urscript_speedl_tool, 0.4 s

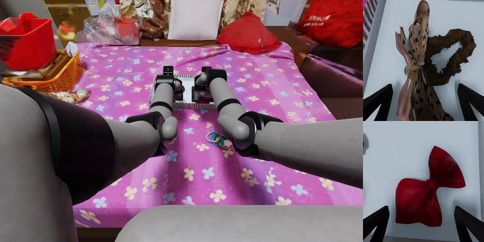R 101 516 637, 0 81 59, 100 1 -1, 75. L -58 521 669, 0 72 70, 100 1 0, 77. Base. Camera 556, 0 72 69, 100 1 0

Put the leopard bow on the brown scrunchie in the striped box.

speedl(in_tool([0.083, -0.017, -0.162, 0.00, 0.29, -0.03]), a=5) # right
rq_move(41) # right
speedl(in_tool([0.091, 0.007, -0.135, -0.01, 0.24, 0.01]), a=5) # left
rq_move(33) # left
set_base([0.000, 0.000, -0.002])
